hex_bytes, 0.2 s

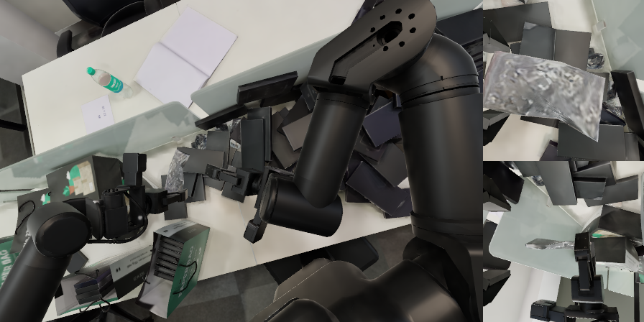R -165 557 31, -88 35 31, -38 -92 -3, 71. L -320 625 -34, 17 97 16, 99 -17 -4, 69. Camera 877, -18 98 9, 98 18 0

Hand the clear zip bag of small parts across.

8008008008008008005788F99CE7F07EF7E08A2950
